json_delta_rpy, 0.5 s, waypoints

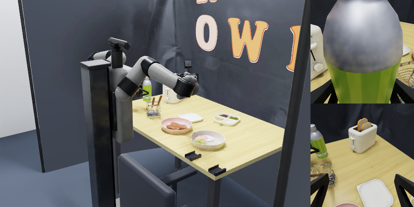R 490 -17 317, 49 83 -26, 86 -50 1, 89. L 456 359 144, 79 -61 -11, -61 -79 0, 61. Base. Camera -735 -1447 843, 54 77 -34, 82 -57 0

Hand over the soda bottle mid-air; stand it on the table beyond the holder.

{"right": {"position": {"x": -0.2, "y": -0.9, "z": -2.2}, "rotation": {"roll": -0.2, "pitch": 0.3, "yaw": 0.0}, "grip": 1.00}, "left": {"position": {"x": -6.0, "y": 17.1, "z": -22.5}, "rotation": {"roll": -0.1, "pitch": -0.1, "yaw": 2.3}, "grip": 0.24}}
